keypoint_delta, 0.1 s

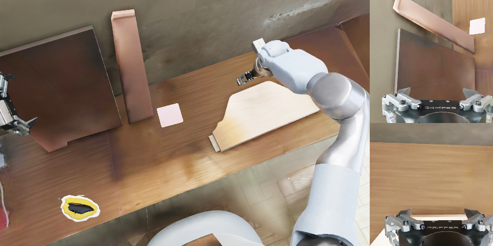R 279 1125 577, -7 98 17, 92 -1 39, 102. L -385 648 287, 2 80 60, 28 57 -77, 103. Camera 1183, 0 95 32, 100 0 0

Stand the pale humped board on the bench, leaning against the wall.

R499521499496499497504500501 L500500500501503496498498503
